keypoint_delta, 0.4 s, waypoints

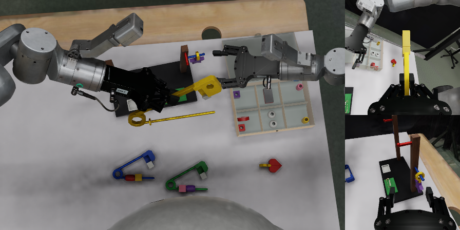R 104 1064 313, -96 27 9, 10 4 99, 56. L -1 887 203, 92 36 -19, 3 -53 -85, 8. Camera 1190, 0 98 19, 100 0 0

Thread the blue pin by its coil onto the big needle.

R494467455512525487498515479 L470505498501502509501493496
